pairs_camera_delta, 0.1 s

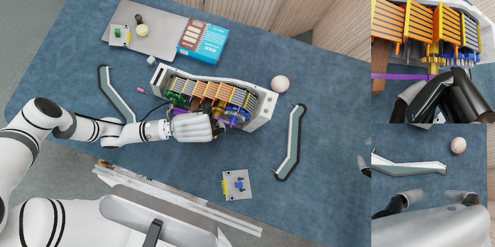R 447 69 535, -24 -32 92, 31 -92 -25, 31, tips 3 97 124, -7 125 146, -14 81 85, -30 80 74, -46 82 66. L 85 -3 636, 65 -8 75, 75 14 -64, 22, tips 8 98 120, 27 118 143, 22 86 74, 40 82 70, 57 84 62. Camera 751, 1 -25 -97

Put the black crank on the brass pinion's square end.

R: position x=+0 y=+0 z=+0 grip=+3 index index_x=+0 index_y=+0 index_z=+0 little little_x=+0 little_y=+0 little_z=+0 | L: position x=+1 y=+1 z=+1 rotation rx=+0.0 ry=+0.0 rz=+0.1 grip=+8 little little_x=+0 little_y=+0 little_z=+0
